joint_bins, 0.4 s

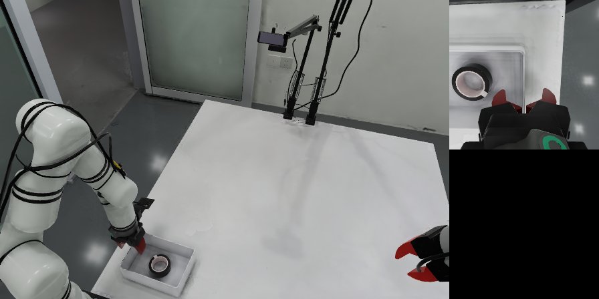R joints -17 31 131 1 19 72, 186 -56 64, 0 -1 -100, 1 100 -1, 46. Camera -168 -396 805, 70 21 -68, 31 -95 3

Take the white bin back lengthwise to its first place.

128 149 128 132 107 125 0
